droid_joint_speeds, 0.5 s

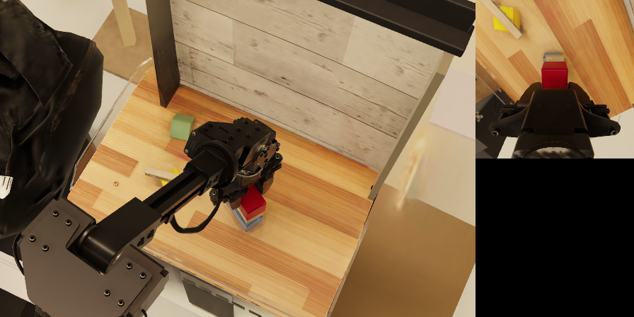R joints -10 8 31 1 52 -67, 274 -48 84, -1 0 -100, 83 -56 -1, 30. Camera 9 -160 886, 35 16 -92, 42 -91 0

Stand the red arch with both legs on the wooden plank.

[0.00, 0.00, 0.00, 0.00, 0.00, 0.00, 0.62]
